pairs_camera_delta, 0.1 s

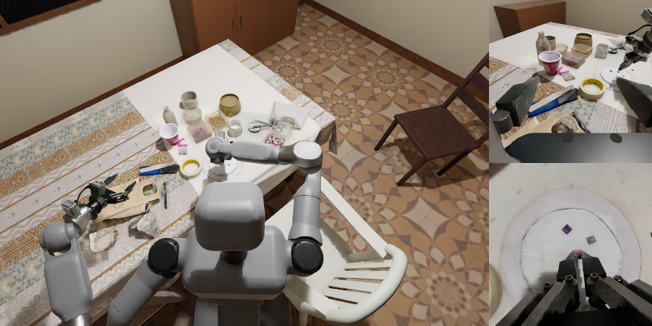R -103 -21 1338, 2 13 99, 100 -1 -2, 10. L -471 61 1036, 40 -60 69, 91 32 -26, 88. Camera 1168, -1 -53 -85

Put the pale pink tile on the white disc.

R: position x=-37 y=+16 z=+6 rotation rx=-0.1 ry=-3.2 rz=-5.0 grip=-6
